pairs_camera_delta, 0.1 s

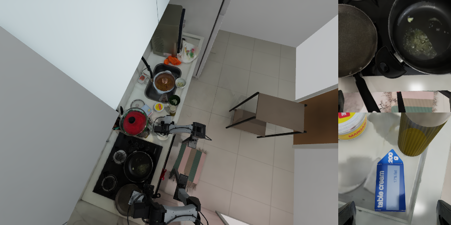R -11 91 1133, 5 -34 94, 100 2 -5, 74. L -174 530 785, -45 11 89, 33 -90 27, 98. Camera 1222, 0 -30 -95

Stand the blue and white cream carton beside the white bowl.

R: position x=-6 y=-7 z=-1 rotation rx=+2.7 ry=-2.0 rz=+2.3 grip=+1
